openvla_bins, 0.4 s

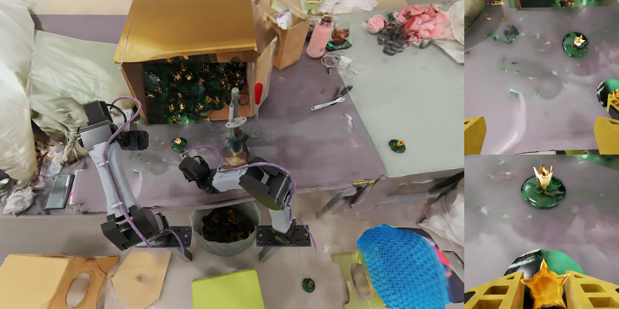R -172 40 1039, -40 -32 86, 86 -45 23, 26. L -345 -49 845, -2 -3 100, 100 -1 2, 75. Camera 1002, 1 -49 -87

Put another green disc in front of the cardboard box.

86 115 145 129 124 122 0 128 128 128 128 128 128 206
